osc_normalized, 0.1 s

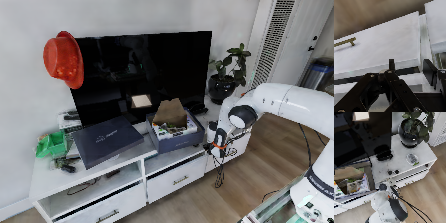R 602 -133 295, 20 -29 -94, 38 90 -20, 45. Camera -40 615 1229, 74 -40 -53, -47 -88 1

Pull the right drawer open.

[0.001, 0.000, -0.011, 0.000, 0.000, 0.000, -0.04]
